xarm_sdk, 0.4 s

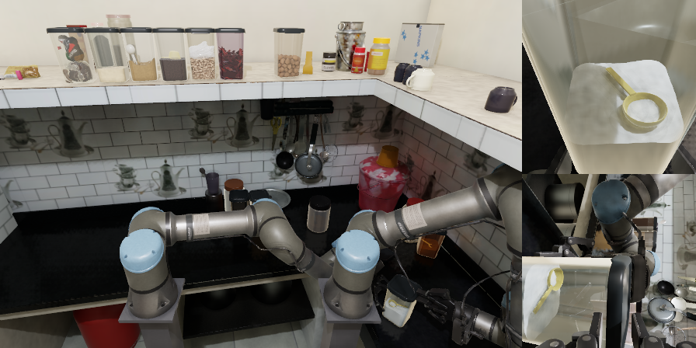R 91 -614 166, 74 64 -21, 14 15 98, 28. L 158 -554 27, -65 -56 -52, -66 75 0, 84. Camera -644 -30 1058, 88 0 -47, 0 -100 0
right.set_servo_cartesian([91.1, -614.1, 166.2, 102.0, 1.0, 131.4])
right.set_gripper_position(275)
left.set_servo_cartesian([158.2, -553.8, 27.3, -180.0, -59.0, -139.0])
left.set_gripper_position(815)

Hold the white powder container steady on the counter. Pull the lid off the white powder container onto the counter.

right.set_servo_cartesian([91.1, -614.3, 168.7, 102.3, 0.8, 131.4])
right.set_gripper_position(0)
left.set_servo_cartesian([158.2, -553.8, 27.3, -180.1, -59.0, -138.9])
left.set_gripper_position(709)
